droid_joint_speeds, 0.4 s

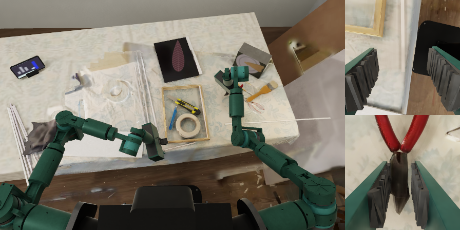R joints -45 96 113 -62 -35 89 46, 622 -339 42, 23 -27 -93, -76 -65 0, 19. L joints 14 84 2 -99 -67 75 -33, 308 29 61, 6 -26 -96, -97 -24 0, 47. Camera 2 -15 1155, 40 -1 -92, -1 -100 1

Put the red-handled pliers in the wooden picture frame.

[0.01, 0.00, 0.00, 0.01, 0.01, 0.00, -0.03, 0.95, 0.00, 0.00, 0.00, 0.00, 0.00, 0.00, 0.00, 0.42]
